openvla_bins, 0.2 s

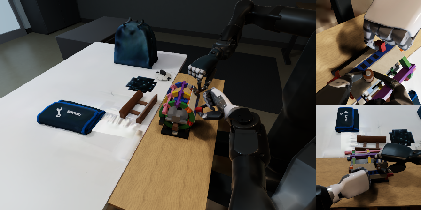R 167 -57 716, -25 94 22, -63 2 -78, 15, tips 9 94 175, 10 131 186, -6 89 119, -24 94 123, -44 99 121. L 153 22 695, -75 19 63, 38 -65 66, 12, tips -13 106 175, -12 144 177, 3 103 116, 23 104 115, 41 111 118. Camera 570, 0 -77 -63

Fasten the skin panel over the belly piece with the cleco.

128 128 128 128 128 128 0 128 128 128 128 128 128 128 128 128 128 128 128 128 128 128 128 128 128 128 128 128 0 128 128 128 128 128 128 128 128 128 128 128 128 128 128 128
